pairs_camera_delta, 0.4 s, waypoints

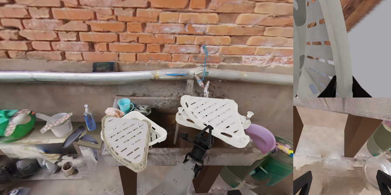R 346 456 629, 4 1 100, 99 -14 -3, 89. L 283 136 647, 39 -92 -9, -56 -16 -81, 18. Base. Camera 757, 1 -81 -59

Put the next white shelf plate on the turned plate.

R: position x=+0 y=+0 z=+0 rotation rx=+0.2 ry=-0.1 rz=+0.1 | L: position x=-3 y=-3 z=-1 rotation rx=+0.3 ry=-0.1 rz=-0.7 grip=+32 | base forward=+0 left=+0 turn_left=+0.0
